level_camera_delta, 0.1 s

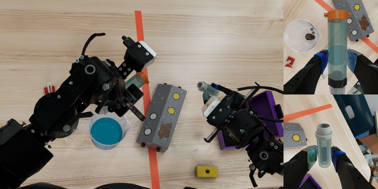R 288 703 325, -38 42 82, 47 -68 56, 19. L 85 665 289, 36 88 30, 70 -4 -72, 27. Camera 865, 17 91 39, 98 -18 0

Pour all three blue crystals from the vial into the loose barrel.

R499493513507495496481 L515484524501499500473
